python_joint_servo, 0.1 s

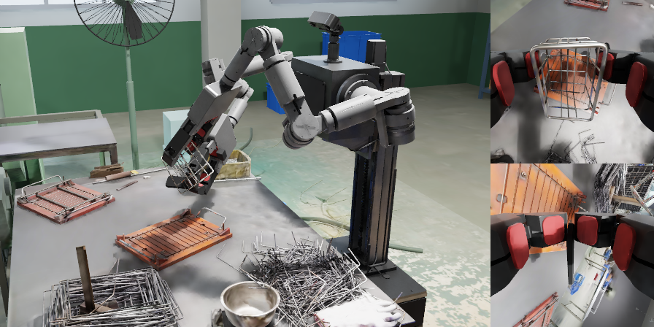R joints -14 82 13 -101 35 69 -44, 554 65 160, 64 51 -58, 35 47 81, 2. L joints -165 -93 121 -87 -46 111 -12, 604 139 318, 40 -40 -82, -73 -68 -3, 64. Camera 949 1676 859, -32 -88 -34, -94 34 0
right.servo_j([-0.251, 1.440, 0.226, -1.756, 0.605, 1.199, -0.774])
right.gripper.move(0.002)
left.servo_j([-2.872, -1.618, 2.117, -1.512, -0.803, 1.930, -0.201])
left.gripper.move(0.064)

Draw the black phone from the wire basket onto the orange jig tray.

right.servo_j([-0.167, 1.517, 0.287, -1.448, 0.940, 1.214, -1.084])
right.gripper.move(0.000)
left.servo_j([-2.859, -1.579, 2.080, -1.589, -0.847, 2.082, -0.212])
left.gripper.move(0.053)
